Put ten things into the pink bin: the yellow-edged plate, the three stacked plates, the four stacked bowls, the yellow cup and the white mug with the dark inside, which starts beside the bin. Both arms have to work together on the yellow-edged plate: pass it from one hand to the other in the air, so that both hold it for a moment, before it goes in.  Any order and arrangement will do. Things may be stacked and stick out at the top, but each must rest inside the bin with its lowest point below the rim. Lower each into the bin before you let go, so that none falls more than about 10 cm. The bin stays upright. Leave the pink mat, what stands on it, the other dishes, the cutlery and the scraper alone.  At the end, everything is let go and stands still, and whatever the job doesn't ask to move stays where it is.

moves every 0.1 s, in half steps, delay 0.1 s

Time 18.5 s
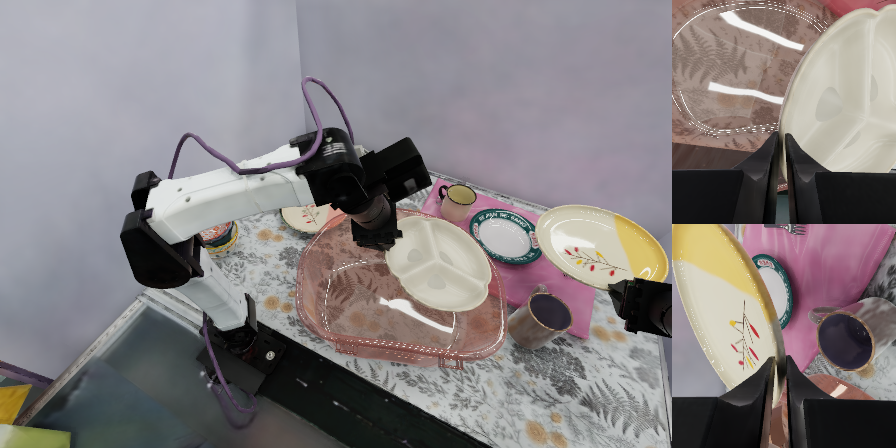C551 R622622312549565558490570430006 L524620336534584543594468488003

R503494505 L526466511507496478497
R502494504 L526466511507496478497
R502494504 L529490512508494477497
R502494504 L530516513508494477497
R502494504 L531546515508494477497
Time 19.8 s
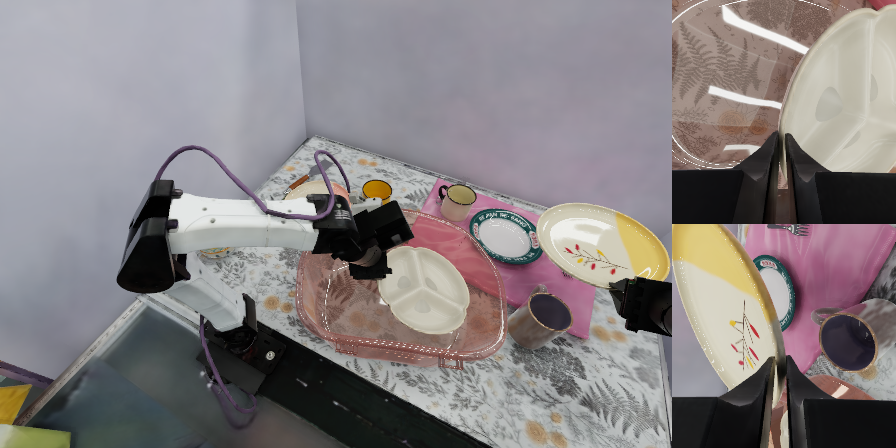C551 R622621312549565558490571430006 L523651337533583544594468489003

R501496502 L537554514511492469497
R501496502 L537556514510492472497
R501496502 L537536514511492474497
R501496502 L533530514509494479497
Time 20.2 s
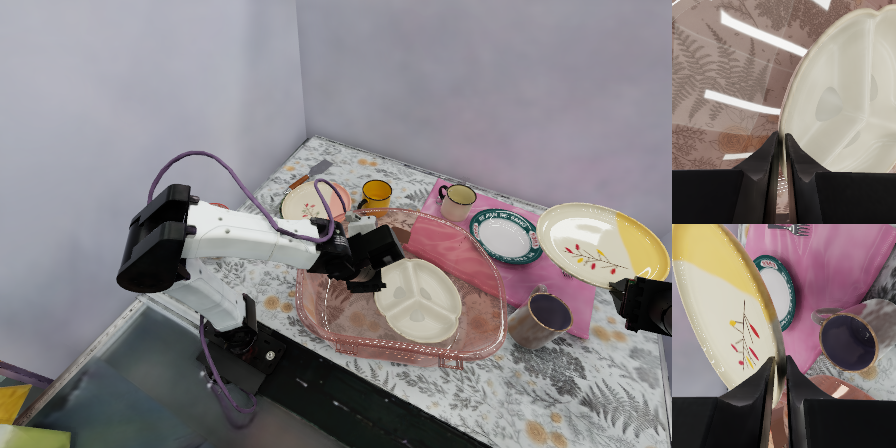C551 R622621312549565558490571430006 L523664336535582545593466490003

R501496502 L530528513508494482497
R501496502 L525524512508494485497
L517522511507494487497
L517510511507494487523
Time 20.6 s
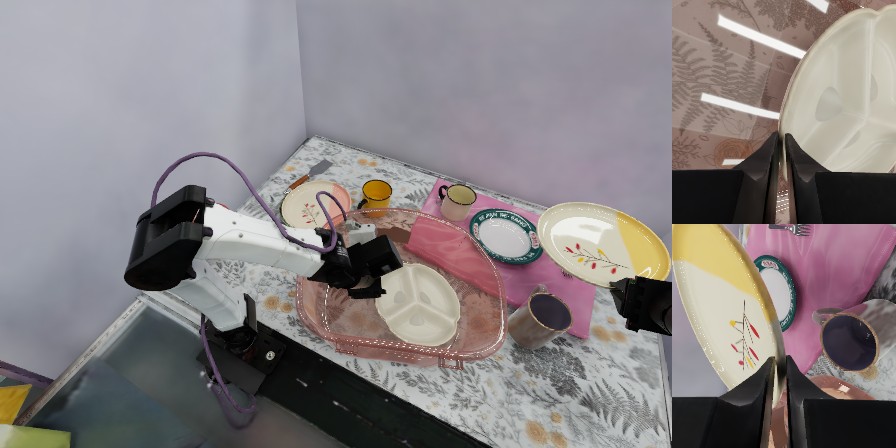C551 R622621312549564559490571430006 L524668337536581545593464489003

L515504510507494487523
L510504510506494490520
L495512507506496499500
L481522503506498506500
